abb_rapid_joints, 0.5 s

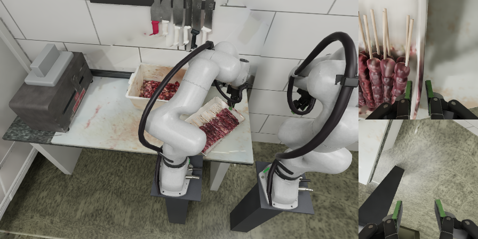R joints -37 -21 22 -162 12 141 -53, 336 -368 287, -1 0 -100, 49 -87 0, 56. L joints -23 55 -8 -92 0 133 -82, 517 -68 47, -25 2 -97, 79 -57 -22, 25. Camera -441 196 1189, 58 6 -81, 11 -99 1
T_ROB_R: MoveAbsJ [-37.0,-21.2,21.8,-162.4,11.7,141.5,-53.1], vmax, fine, tool0;
T_ROB_R: g_MoveTo 56.1;
T_ROB_L: MoveAbsJ [-23.3,55.0,-7.7,-91.8,0.3,133.0,-81.9], vmax, fine, tool0;
T_ROB_L: g_MoveTo 25.4;

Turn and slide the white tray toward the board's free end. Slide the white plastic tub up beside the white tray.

T_ROB_R: g_MoveTo 56.4;
T_ROB_L: MoveAbsJ [-22.8,53.1,-8.2,-93.2,-0.1,132.6,-81.6], vmax, fine, tool0;
